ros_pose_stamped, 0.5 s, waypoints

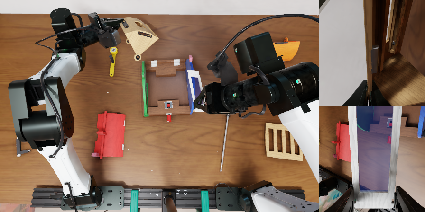R 246 -77 263, 12 52 -85, 15 -85 -50, 39. L 556 167 204, 57 -82 -12, -48 -21 -85, 3. Camera 63 34 786, 32 0 -95, 1 -100 0
right_pose: {position: {x: 0.2461, y: -0.0774, z: 0.2627}, orientation: {x: -0.959, y: -0.057, z: -0.078, w: 0.265}}
right_gripper: {position: 0.0389}
left_pose: {position: {x: 0.5556, y: 0.1669, z: 0.2039}, orientation: {x: -0.405, y: 0.630, z: -0.662, w: 0.023}}
left_gripper: {position: 0.0030}

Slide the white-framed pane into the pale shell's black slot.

right_pose: {position: {x: 0.2492, y: -0.0658, z: 0.2529}, orientation: {x: -0.955, y: -0.054, z: -0.058, w: 0.285}}
right_gripper: {position: 0.0280}
left_pose: {position: {x: 0.5230, y: 0.0977, z: 0.2478}, orientation: {x: -0.282, y: 0.670, z: -0.680, w: 0.098}}
left_gripper: {position: 0.0000}
